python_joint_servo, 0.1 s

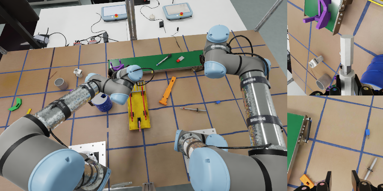R joints 73 -109 113 -105 -101 59, 406 -413 304, 7 -24 -97, -97 -26 -1, 35. L joints -121 -97 -114 -53 132 34, 465 159 228, 41 50 -76, -75 -29 -60, 23. Camera -36 -11 1019, 42 -3 -91, -11 -99 -2
right.servo_j([1.280, -1.895, 1.980, -1.831, -1.767, 1.024])
right.gripper.move(0.035)
left.servo_j([-2.113, -1.692, -1.983, -0.918, 2.307, 0.601])
left.gripper.move(0.023)

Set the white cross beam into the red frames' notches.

right.gripper.move(0.034)
left.servo_j([-2.363, -1.760, -2.084, -0.789, 2.346, 0.488])
left.gripper.move(0.000)
